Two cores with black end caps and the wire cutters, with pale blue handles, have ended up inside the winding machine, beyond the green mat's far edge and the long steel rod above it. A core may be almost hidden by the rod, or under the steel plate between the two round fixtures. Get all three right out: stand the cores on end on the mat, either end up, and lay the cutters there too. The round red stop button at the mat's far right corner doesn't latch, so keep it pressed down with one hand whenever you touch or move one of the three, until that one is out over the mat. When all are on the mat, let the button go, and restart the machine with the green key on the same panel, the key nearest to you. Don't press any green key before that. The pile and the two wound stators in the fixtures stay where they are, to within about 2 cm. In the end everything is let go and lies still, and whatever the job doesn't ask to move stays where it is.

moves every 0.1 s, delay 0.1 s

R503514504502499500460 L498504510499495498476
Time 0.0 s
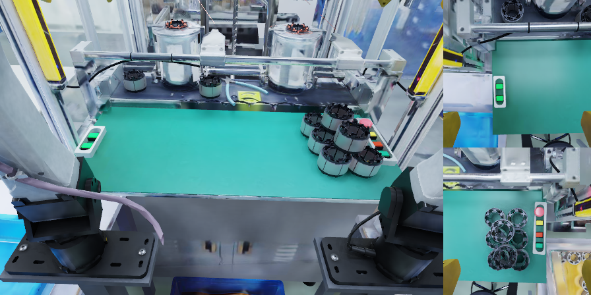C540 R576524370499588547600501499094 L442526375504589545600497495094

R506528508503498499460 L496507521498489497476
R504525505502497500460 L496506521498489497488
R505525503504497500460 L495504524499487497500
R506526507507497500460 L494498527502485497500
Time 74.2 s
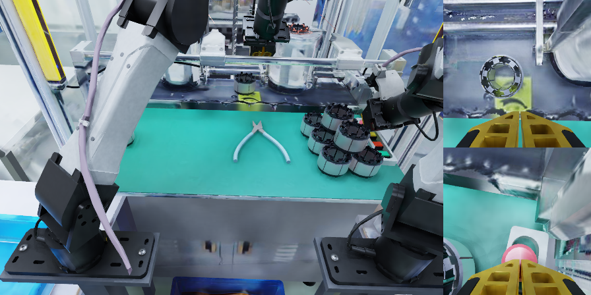C540 R590592386496573568599492514000 L523566418499589546600503498000

R499504498 L483501507502496504500
R499504498 L488501504501497504500
R499504498 L493501501500498503500
R499504498 L497501499
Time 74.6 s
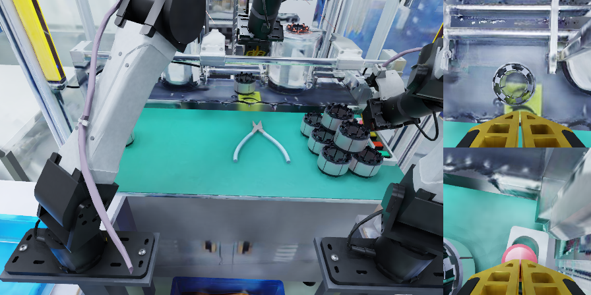C540 R590592386496573568599492514000 L520566420495588547600505502000

R499504498
R499503498
R499504498
R499503498
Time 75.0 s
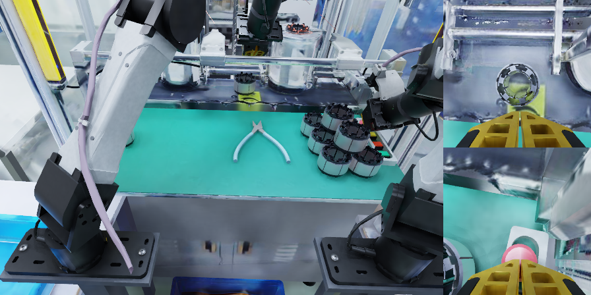C540 R590592386496573568599492514000 L519566420494588547600506503000

R499504498
R499503498
R499504498 L501500500500501500540
R499504498 L501500501500501500540
R499504498 L501500500500501500540
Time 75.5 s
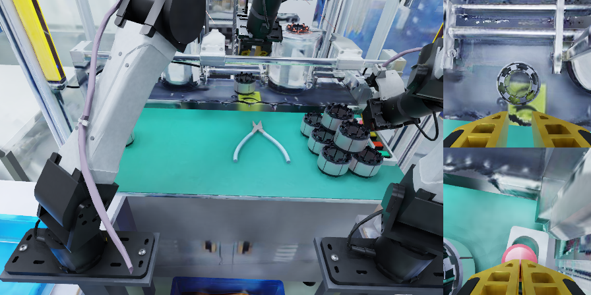C540 R590592386496573568599492514000 L519567420493588547600506503039

R499503498 L501500501500501500531
R499503498 L501500500500501500522
R499504498 L501500500500501500507
R499503498
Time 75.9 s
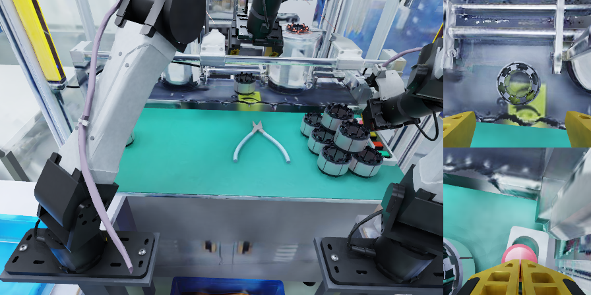C540 R590592386496573568599492514000 L519567420493588547600506502070

R499504498
R499503498
R499504498
R499504498
R499503498 L499509504499500503500
R499504498 L498518507498500505500
R499503498 L497523509496500505500
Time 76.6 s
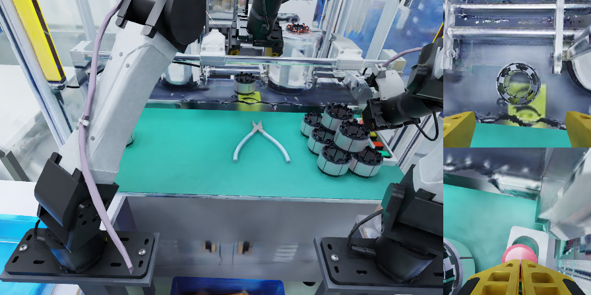C540 R590592386496573568599492514000 L519571420492589545600509502070

R499504498 L495522509495500505500
R499503498 L495517509495501503500
R499504498 L497516509495501502500
R499504498 L498515508494502500500
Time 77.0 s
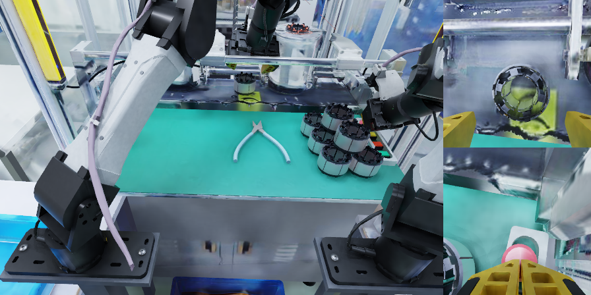C540 R590592386496573568599492514000 L518578422487591539599514500070

R499504498 L499515508495503498500
R499504498 L500514507495504496500
R499504498 L500513506495505495500
R499504498 L502511505496505493500
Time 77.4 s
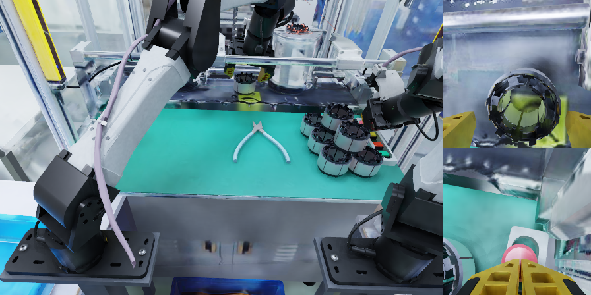C540 R590592386496573568599492514000 L517584425490594534599513496070

R499504498 L503510505497505493500
R499504498 L501508500497504495500
R499504498 L501506498497504495500
R499504498 L501503498497504495500
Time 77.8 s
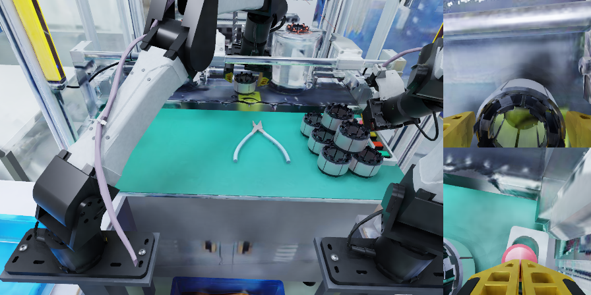C540 R590592386496573568599492514000 L517590425494595530599508492070

R499504498 L500498499498503494500
R499504498 L500495501499503493500
R499503498 L500496500499503493500
R499504498 L500494499499503494500
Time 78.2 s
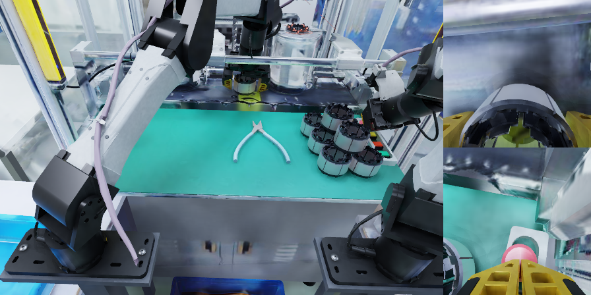C540 R590592386496573568599492514000 L518593426499596529599504489070

R499504498 L500493498499503496500
R499504498 L500492498500502497500
R499504498 L500492498
R499503498 L499492497
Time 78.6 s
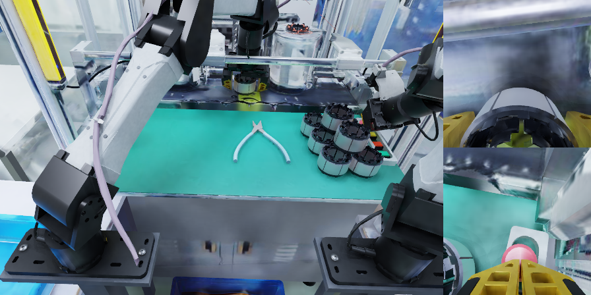C540 R590592386496573568599492514000 L518593426502596528599502487070

R499504498 L499492497
R499504498 L499492497
R499504498 L500492499
R499503498 L500492500
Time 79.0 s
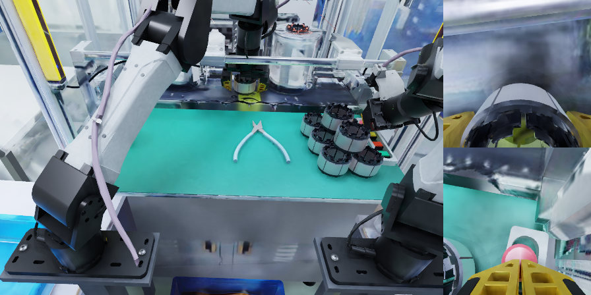C540 R590592386496573568599492514000 L517593425503596527599501487070

R499503498 L500492501
R499504498 L500492502
R499504498 L500493502
R499504498 L500495502
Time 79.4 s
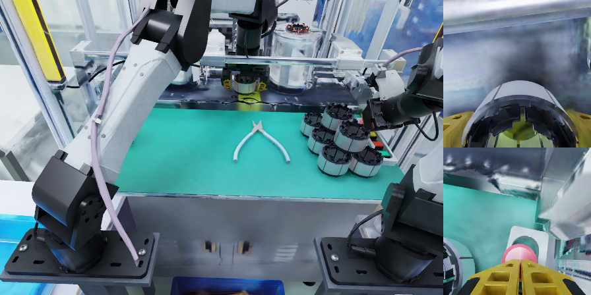C540 R590592386496573569599492514000 L517592425504596527599500487070

R499504498 L501497501
R499504498 L501498501
R499503498
R499504498
R499503498
R499503498
R499504498
R499504498 L501499501
R499504498 L501499501
R499504498 L500499501
R499504498
R499504498 L501499501500500500460
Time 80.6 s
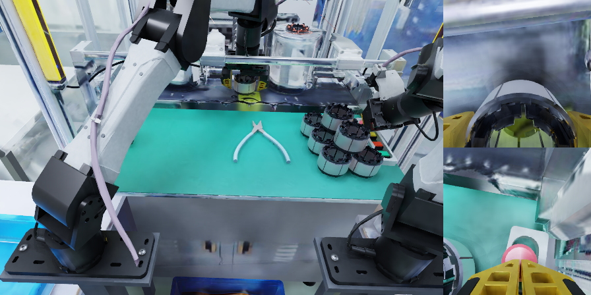C540 R590592386496573569599492514000 L517591425504596528599500487070

R499504498 L501499501500500500460
R499504498 L500500502500500500460
R499504498 L501500503501500500460
R499504498 L501501502501500500460
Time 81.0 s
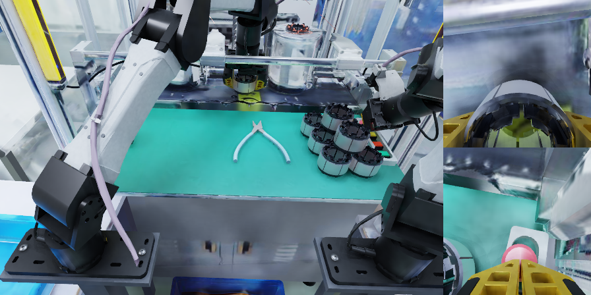C540 R590592386496573569599492514000 L517591425504596528599500486059

R499504498 L500502501
R499504498 L500502501
R499503498 L500502501
R499504498 L500502501
R499503498 L500502501
R499503498 L499502500
